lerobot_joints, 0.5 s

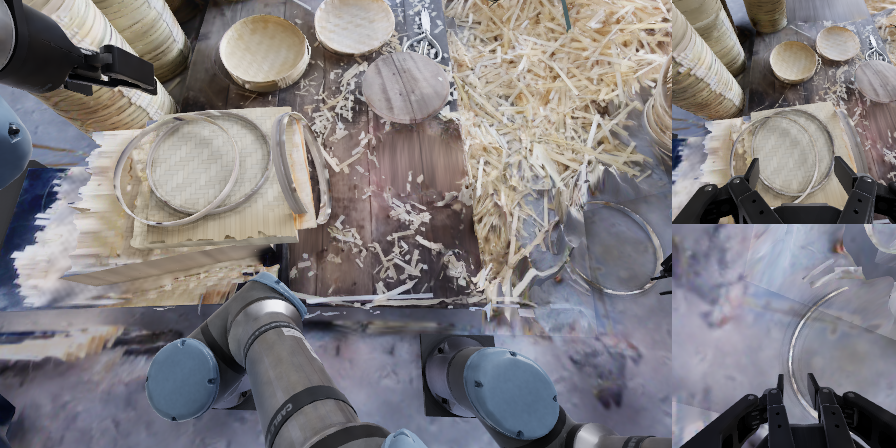R joints -143 -112 -116 -44 89 -158, 202 -740 80, -3 2 -100, 96 26 -2, 31. L joints -44 -53 -110 -87 69 42, 375 308 496, 48 -2 -88, -1 -100 2, 87. Camera 68 6 821, 34 3 -94, 3 -100 -2
{"right_j1.pos": -142.8, "right_j2.pos": -111.7, "right_j3.pos": -115.8, "right_j4.pos": -44.4, "right_j5.pos": 89.3, "right_j6.pos": -158.1, "right_grip.pos": 36, "left_j1.pos": -44.2, "left_j2.pos": -53.3, "left_j3.pos": -110.2, "left_j4.pos": -86.6, "left_j5.pos": 69.1, "left_j6.pos": 42.2, "left_grip.pos": 100}

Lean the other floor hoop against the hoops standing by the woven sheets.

{"right_j1.pos": -143.6, "right_j2.pos": -113.8, "right_j3.pos": -117.7, "right_j4.pos": -38.7, "right_j5.pos": 90.1, "right_j6.pos": -160.9, "right_grip.pos": 36, "left_j1.pos": -44.2, "left_j2.pos": -53.3, "left_j3.pos": -110.2, "left_j4.pos": -86.6, "left_j5.pos": 69.1, "left_j6.pos": 42.2, "left_grip.pos": 100}
